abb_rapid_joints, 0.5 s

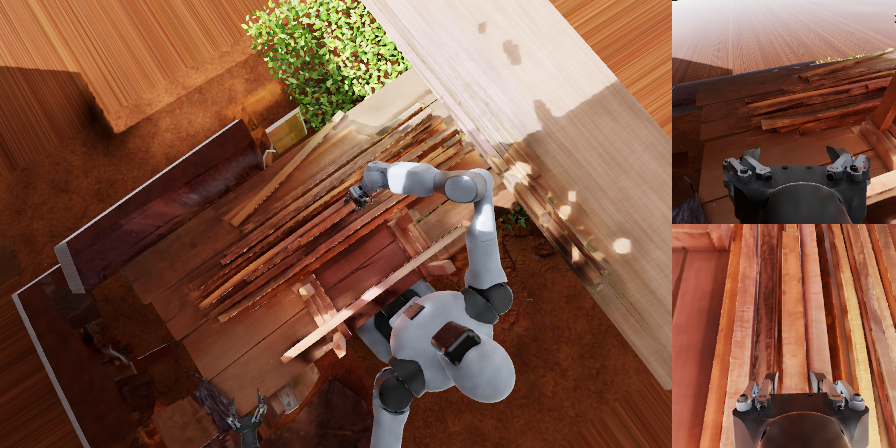R joints -130 -63 61 79 78 -7 -43, 545 -122 67, 5 42 -91, 99 -12 0, 44. L joints 147 -40 -119 -88 -54 16 67, 274 627 277, 75 -31 -59, -38 -92 0, 90. Camera 377 91 1531, 10 -9 -99, -67 -74 -1
T_ROB_R: MoveAbsJ [-129.8,-62.9,60.9,78.6,77.5,-7.2,-43.0], vmax, fine, tool0;
T_ROB_R: g_MoveTo 43.8;
T_ROB_L: MoveAbsJ [147.2,-39.6,-118.7,-88.2,-54.2,16.2,67.1], vmax, fine, tool0;
T_ROB_L: g_MoveTo 89.8;

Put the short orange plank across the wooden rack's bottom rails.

T_ROB_R: MoveAbsJ [-129.9,-63.1,60.8,78.8,77.3,-7.2,-42.7], vmax, fine, tool0;
T_ROB_R: g_MoveTo 0.0;
